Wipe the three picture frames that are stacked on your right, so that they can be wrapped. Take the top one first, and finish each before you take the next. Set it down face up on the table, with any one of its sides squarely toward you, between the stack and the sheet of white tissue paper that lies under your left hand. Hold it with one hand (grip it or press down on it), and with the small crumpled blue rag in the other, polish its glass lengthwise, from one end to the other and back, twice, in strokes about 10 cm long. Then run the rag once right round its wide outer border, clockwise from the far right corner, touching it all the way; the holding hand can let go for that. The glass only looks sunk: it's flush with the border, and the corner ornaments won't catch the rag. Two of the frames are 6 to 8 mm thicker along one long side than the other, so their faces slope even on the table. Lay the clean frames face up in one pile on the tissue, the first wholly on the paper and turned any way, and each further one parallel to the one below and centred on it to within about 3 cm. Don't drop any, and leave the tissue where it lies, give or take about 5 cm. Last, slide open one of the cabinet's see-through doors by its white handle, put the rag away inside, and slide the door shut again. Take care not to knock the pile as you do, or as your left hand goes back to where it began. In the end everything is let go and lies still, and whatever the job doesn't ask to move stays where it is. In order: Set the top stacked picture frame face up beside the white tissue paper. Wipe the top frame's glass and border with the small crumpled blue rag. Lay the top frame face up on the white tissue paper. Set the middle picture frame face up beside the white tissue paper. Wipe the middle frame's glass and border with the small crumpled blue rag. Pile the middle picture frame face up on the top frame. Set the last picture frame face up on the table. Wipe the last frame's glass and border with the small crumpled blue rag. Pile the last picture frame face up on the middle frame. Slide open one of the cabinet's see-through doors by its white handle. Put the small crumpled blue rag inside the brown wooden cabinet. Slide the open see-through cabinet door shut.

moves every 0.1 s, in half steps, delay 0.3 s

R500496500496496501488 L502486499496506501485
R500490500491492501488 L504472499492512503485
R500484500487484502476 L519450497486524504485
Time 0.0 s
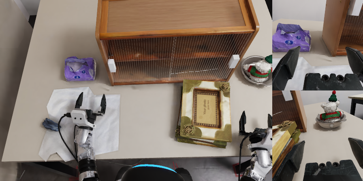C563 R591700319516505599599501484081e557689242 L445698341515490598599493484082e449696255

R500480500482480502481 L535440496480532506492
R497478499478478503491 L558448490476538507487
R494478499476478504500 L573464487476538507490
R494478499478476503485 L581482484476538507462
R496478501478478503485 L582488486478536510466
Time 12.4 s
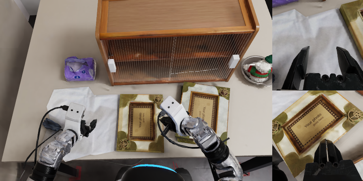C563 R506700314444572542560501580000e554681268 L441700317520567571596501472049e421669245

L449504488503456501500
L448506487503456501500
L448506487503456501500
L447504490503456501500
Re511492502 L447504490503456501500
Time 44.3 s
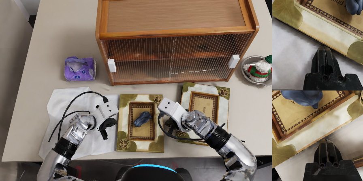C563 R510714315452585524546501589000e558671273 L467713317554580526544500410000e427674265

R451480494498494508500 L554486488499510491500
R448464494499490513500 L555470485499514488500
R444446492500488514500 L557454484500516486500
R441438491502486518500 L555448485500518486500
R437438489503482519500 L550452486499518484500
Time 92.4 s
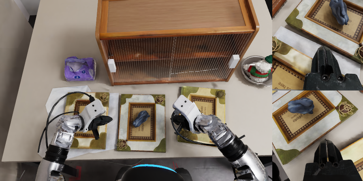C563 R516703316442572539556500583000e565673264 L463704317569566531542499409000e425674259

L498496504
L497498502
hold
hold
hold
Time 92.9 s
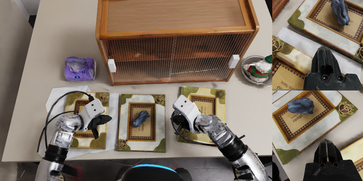C563 R516703316442572539556500583000e565672265 L462703317568566532543500410000e425674260

hold
R499504498497496495500 L502506499497500507500
R497510499493492490500 L504510499494500513500
R496520498489484483500 L508524497488500525500
R496530498487480477500 L508534494483500533500
R496546498491486482500 L507550493486500526500
R496554498493492490500 L504560492489500517500
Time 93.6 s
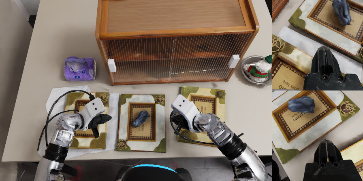C563 R515704316443575534552500586000e564672266 L463704318564570531543500410000e425674261

R490544499 L511552495494500506500
R487530502 L516536499
R478514503 L526518499
R473504503 L532508498
R463492503 L541496497
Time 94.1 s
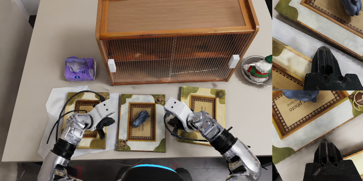C563 R513713315447581525545502589000e561672270 L465713317555579526544499410000e427674265

R456482503 L550488493
R457482497 L551488490499508496500
R455466494501492509500 L555472485499514491500
R450448490501488512500 L557454484499516488500
R447438490502486513500 L554448483498516487500
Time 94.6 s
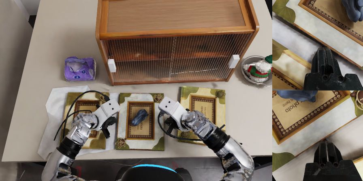C563 R511714317454584529550498586000e558672273 L466714319547583530550503414000e428675267

R444438492502484518500 L553452482499518484500
R445452489502484518500 L552468480499520484500
R445462489503484519500 L553478482499520484500
R445468489503482519500 L551484483499520484500
R445470489503482519500 L551484483499520484500
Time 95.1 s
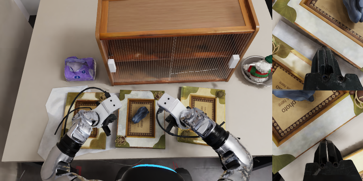C563 R512709318458586529553497585000e557671274 L467707319545584531552504414000e428673269

R445472489503482519500 L551486483499520484500
R445472489503482519500 L551486483499520484500
R445472489503482519500 L551486483499520484500
R445472489503482519500 L551486483499520484500
R437458489506482523500 L544472483499520484500
R433444490505482526500 L539460483499520484500
R408440489507482529500 L515456483499516484500
R391442488508482531500 L492460484499510484500
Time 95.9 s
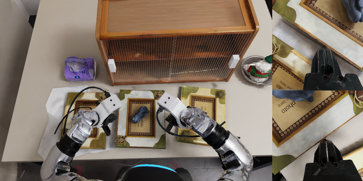C563 R512708318458586529554497584000e556671275 L466707319545583531551504414000e427672268

R376452487507482529500 L476472485499502484500
R375458490507482524500 L471484488501496483500
R398466488504482521500 L495488489501502483500
R400468487506484520500 L496486493502502482500
R390468490506484520500 L482488495501496483500
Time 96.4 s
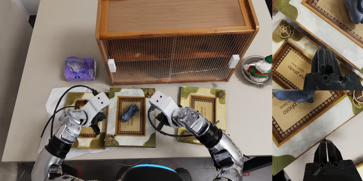C563 R499703318451582531553499585000e550672277 L454702319541584535559504420000e424668264

R400468487506484520500 L492490491501500483500
R401468489506484520500 L491490494501500483500
R391468488506484520500 L478492493502494484500
R400468487506484520500 L488494493500498486500
R400466487507484522500 L485492496500496486500
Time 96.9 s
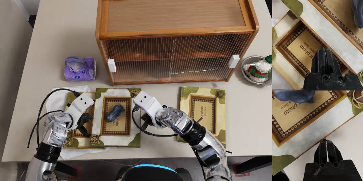C563 R488704318450581532553500585000e540674280 L443702319538583541569504428000e421667259

R390466487507484522500e448484508 L472494497501492487500
R399466486506484520500e455482508 L482496495501496487500
R398468481504484521500 L477496498501496487500
R389470478504484521500 L466498499499492488500
R399468478504484521500 L476500497499494488500
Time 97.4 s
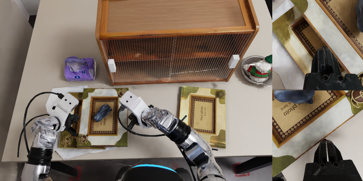C563 R476703319448579533553499585000e530673281 L430702319532583547579504439000e420666256

R403472485506486520500 L476506497499494488500
R399476486505486518500 L467510498499490488500
R404492482504486517500 L472526497498492489500
R423504482504486517500 L490534499501498490500
R450506483506488516500 L504534499501506490500
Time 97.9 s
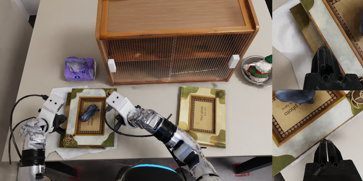C563 R463704319446577533552500585000e522671281 L417703319525582551587504451000e420666255

R463500481506488516500 L506528498499508491500
R483494475502486511500 L498516501499510491500
R499492474500488507500 L486510500497510492500
R505474475499490506500 L480492499498506497500
R509460484501494502500 L476480492
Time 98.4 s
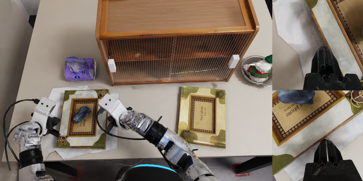C563 R458708319441574534551501586000e518670280 L413707319526581553589502454000e421667257

R509444496 L486458493
R508434504 L496444498
R507440510 L506448501
R507454510 L511456502
R503474505 L508476502
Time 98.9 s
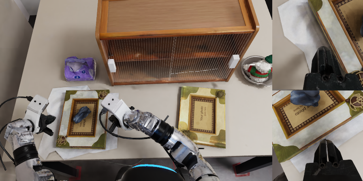C563 R461699318438572532548502588000e522670281 L409701319528581551587500451000e421664259

R500490500 L504490499
R498498497
R498496497
R496496498
R496496498
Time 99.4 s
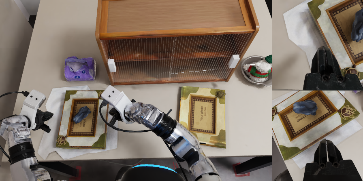C563 R462694320438572531547503588000e522666283 L410695320529581551587500451000e420661259

R498498497
R498498497
hold
hold
hold
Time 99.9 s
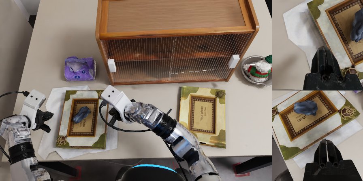C563 R461693320438572531547503588000e523666284 L410695320529581551587500451000e420660259

R517500501 L508486502502504499500
R535500498500504500500 L518470502502508499500
R558500497501508502500 L544466504503514498500
R570498494499510503500 L567470506507516496500
R558494497501508502500 L561480505507514496500
R554494495501506502500 L565484507507514496500
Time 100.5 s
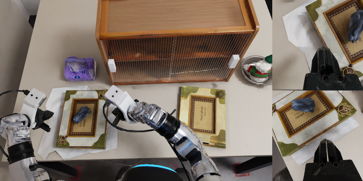C563 R467694319439572532549502587000e527668283 L413691320531581550585500447000e420660259

R563496497501508502500 L573492509507514496500
R561498498499508503500 L570498508506514494500
R560496496499508503500 L570498508506514494500
R565496497501510502500 L575498508507514496500
R561498498501508502500e558498486 L570502504502514496500
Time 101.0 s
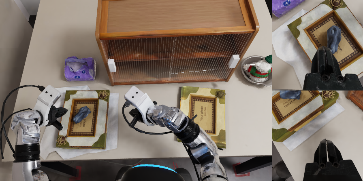C563 R482693319441572537554502584000e538673281 L429689321540578549578500438000e420660258

R560496496502508503500e561492483 L571502505502514496500
R563498497501508504500 L577502507504514495500
R552496494499506506500 L570506504504514495500
R557494498501508504500 L572506503502514496500
R564494498501510504500 L577504507502516496500
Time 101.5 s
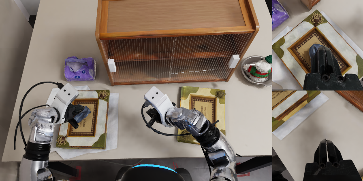C563 R497694319444572542560501580000e550673277 L444688323547574548571500429000e421664261

R560496500502510503500 L571502505502514496500
R559494502502510503500e551480468 L570506504502514496500
R566494502502510503500e552476463 L575506505502516496500
R560498500501508504500 L570504504502514496500
R557498498502508506500 L570504504502514496500
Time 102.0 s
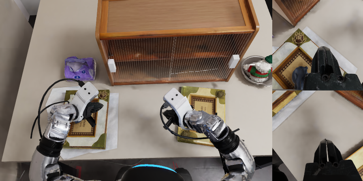C563 R511693318447571546565500576000e561671270 L459688324554572544563500422000e425667267

R568494505502512503500 L577504504502516496500
R567492506504512502500 L573502504502514496500
R568492508504512502500 L571504505502514496500
R575494508504512502500 L577504507502516496500
R570494508504512499500 L570502508504514495500
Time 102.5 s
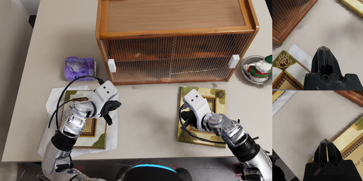C563 R525693317449571548570502572000e570667262 L476688325562568539553500415000e430671274

R570494508506512501500 L569504509503512498500
R578494508506514501500 L576502509503514498500
R575494508504514499500 L569500509503514498500
R575492508506512498500 L569504509503514498500
R581494506504512499500 L577500511504516495500
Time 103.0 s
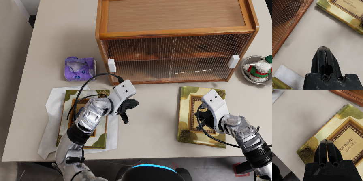C563 R539694317452571552575503566000e575663255 L492688326569565532543499410000e438673281

R578494505504512499500 L573498509506514494500
R578496505504510499500 L572508510505512497500
R584500504503510498500 L578514508506510498500
R579502503502510496500 L572512510506510498500
R569512502502508496500 L553522508504506499500
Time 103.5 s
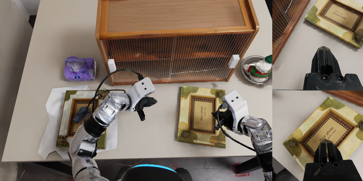C563 R553694317454569555578503562000e577661250 L506690327574562525534497406000e448674286

R559522499502506496500 L540530507
R554524498 L537530504
R547520498 L531526503
R538516499 L527518501
R531514499 L522514500
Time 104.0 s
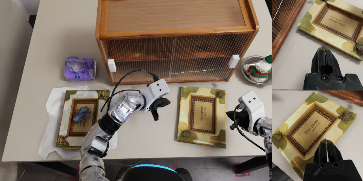C563 R565697318456569558580501560000e577661249 L517696328575562523531497405000e455676288

R523512499 L516512499
R521512498 L513512498
R519512499 L515510497
R518512498 L516510499504504499500
R518512498 L516510499504504499500
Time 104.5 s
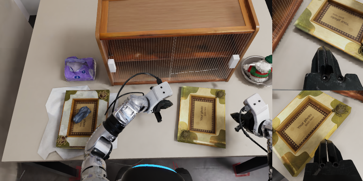C563 R569700318456569558580501559000e576663250 L518701329575562523531498405000e457678287

R518508498 L515504497
R515506497 L515498497
R513500498 L517494496
R513500498 L515494497
R512500497 L515494497
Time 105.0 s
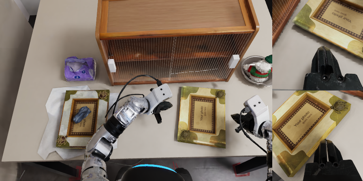C563 R570703317456569558581501559000e576664251 L518704329575562524532498405000e457679286

R512500497 L515494497
R509498499 L511494498
R507498500 L507494500
R506498498 L504496499
R504498499 L503496501
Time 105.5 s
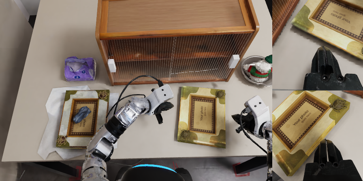C563 R571703317457569558581501559000e576664250 L520704328575562523530499405000e458680286

hold
hold
hold
hold
R500506500495498496500 L502506496498500508500
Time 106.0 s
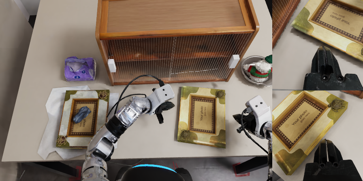C563 R571702317458569559581500558000e576663251 L520703328575561523530500405000e459679287

R500512500488496493500 L504512492496502515500
R498524501479496487500 L506524487492504527500
R497538499474494483500 L505536482489504534500
R495552496479496487500 L501552487490502528500
R496560493487498492500 L501562490492500517500
R491548497492500496500 L503550498496498508500
R486534500 L511536498
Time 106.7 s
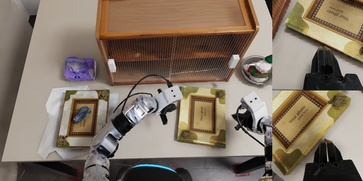C563 R571707318462578549579500561000e575663255 L523707326565574518526501404000e463676289

R478518503 L519518497
R471508503 L524510496
R463500503 L533500492
R453496502 L544490487
R441490501500494507500 L556478479498506497500
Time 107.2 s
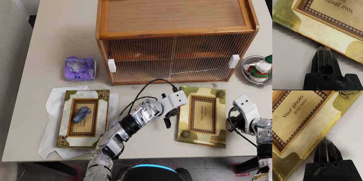C563 R569713319466581548580499560000e573666256 L525714326562577518528501404000e468677288

R430486503501490512500 L566470473497508492500
R424486505502484518500 L564470469497512488500
R422470509504482521500 L565454464497516485500
R417452510506480523500 L567436460496518483500
R418444511507478522500 L568430457495520482500
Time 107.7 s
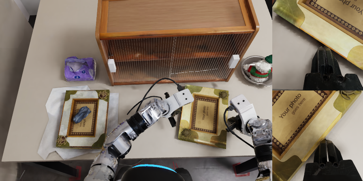C563 R570713318477585547584493553000e574665255 L527714328553581524535504407000e473675289

R423444515508478523500 L567436453494522480500
R422456521511476524500 L565456449492522481500
R421466519511476524500 L562466449492524481500
R420472520511476524500 L562474449492524481500
R421472519511476524500 L563474451493524478500
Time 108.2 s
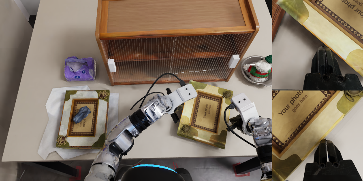C563 R570708316479587546585493552000e575662254 L528707329551582527538507408000e474672290

R421474519511476524500 L563474451493524478500
R422474521511476524500 L563472451493524478500
R421476519509476525500 L563474451493524478500
R421476519509476525500 L563476451493524478500
R421476519511476524500 L563476451492524481500
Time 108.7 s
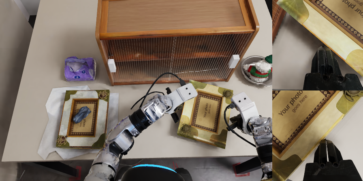C563 R570708316479587546585493552000e575662254 L528707329551582527538507408000e474671291

R421476519511474524500 L562476449492524481500
R407474519512468526500 L548476449492524481500
R391476517511464527500 L532478447492522481500
R369476516509456525500 L507478442492520481500
R352474512509452525500 L490480442491518482500
R372474511508460523500 L511474445492520481500
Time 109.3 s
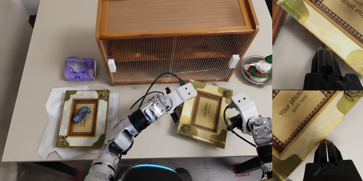C563 R568708316477586545584494554000e575662255 L526706329551581528538507408000e472672290

R372476506508460523500 L514472445494522480500
R361478504508458523500 L502476446494520480500
R369476506508460523500 L510478450492520481500
R370474503507462524500 L510476447492520481500
R359474501507460524500 L499478448491520479500
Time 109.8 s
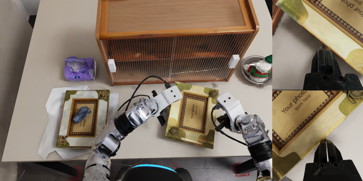C563 R554708317470586541576495565000e574663257 L512707327548582530543507410000e461675289

R367472500507460524500 L509480453492520481500
R368472497506460523500 L510478455494520480500
R360472495506458523500 L499480452493520478500
R369472494507460524500 L509482456494520480500
R369472491507460524500 L510480457494520480500
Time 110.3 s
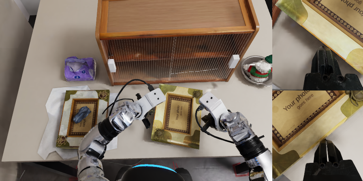C563 R543708317467586538569495572000e571665262 L500706325547583531546507411000e450677286

R361472490504456524500 L501480458494520480500
R369470491505458526500 L508482461494520480500e464492483
R371472487506464523500 L511480462494520477500e464490478
R363476486506466523500 L502484460494520477500
R372472485506466523500 L511486466497518478500
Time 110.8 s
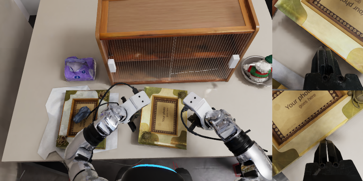C563 R530708317461586532559497580000e567667267 L486707322543584531549507413000e441676281

R382482485504470521500 L520496469497520478500
R382496485503474519500 L520508469497518478500
R386500485503472522500 L522514476498518479500
R407498487506472523500 L540512481499518477500
R431498483506472523500 L535508484500520478500
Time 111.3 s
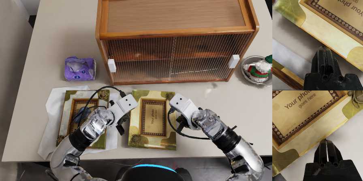C563 R519712317461587530557497582000e562670270 L476710319543585531551505414000e433674275

R445502479501474523500 L522510483498520479500
R462504472497476521500 L508508483497518481500
R481508472495480518500 L494506487497514485500
R490500471494482513500 L487496492497510488500
R500492478497488509500 L476486499500504493500
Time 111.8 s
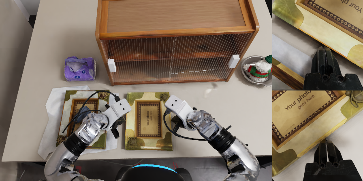C563 R518713318456584532553495585000e561671270 L474714318549582529547503412000e429674270

R502468489500494507500 L473466503
R501450494 L475452502
R489436495505506511500 L486426500501488494500
R482428498508516516500 L490410499502480489500
R469444497511520519500 L478410500506476487533
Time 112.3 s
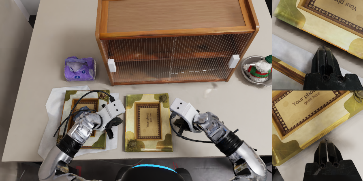C563 R519710314449582527547500588000e564671267 L471710317554580526542501409000e427672267

R459464496512520518500e476544492 L463418498506474487533
R461480495509514513500e475542495 L466442499503480491522
R479486502507508507500 L450462500505480489519
R492492503 L430480499505480489515
R488498496 L429484502508482490508
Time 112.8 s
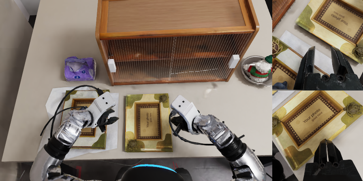C563 R513700313444573539559502581000e564673266 L467692317557574537554500416032e423667264

R488498496 L427478510513480491500
R489498495 L417482510514478493500
R489498495 L420486506513480494500
R489498495 L425486507513482494519
R493500497 L431488505509484496519
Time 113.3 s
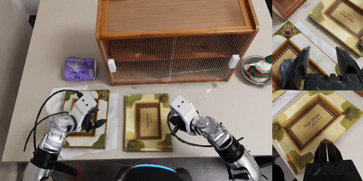C563 R514699314445572542561500579000e563675265 L453691316556569546565498424046e420666255

R496500498 L437492503507484496510
L447494499505486497500
L456498498503488498500
L460498498503490498500
L467498498502492499500
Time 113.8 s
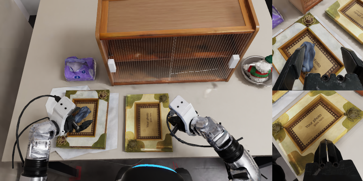C563 R513699314444572541560501580000e562675265 L441690317554562556573499431065e420668249

L469500497502494499500
L472500497500494500500
L471502496500492500500
L471502496500492500500
L478500496
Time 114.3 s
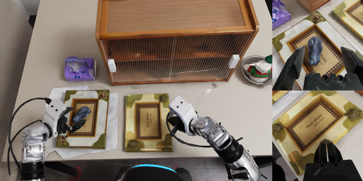C563 R512699314444572541560501580000e562675265 L436689317553560560575499434065e420668247

L483500497
L488502496
L488502496
L489502495
L489502495
